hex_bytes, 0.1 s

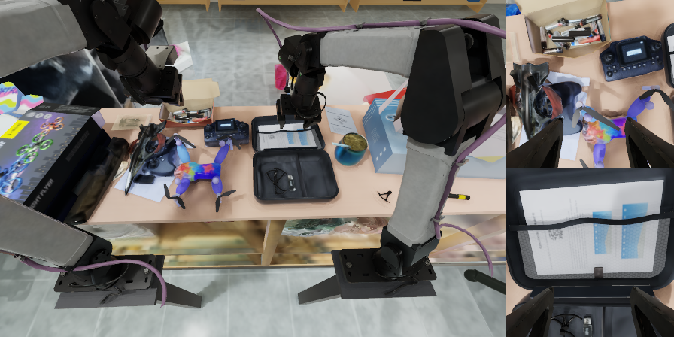R 124 458 466, -4 99 13, 100 4 2, 65. L -197 343 426, 8 91 41, 99 -4 -11, 51. Camera 558, 1 83 56, 100 -1 0

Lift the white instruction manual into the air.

8A185B81C80A7D080023282787986E7E980480786F
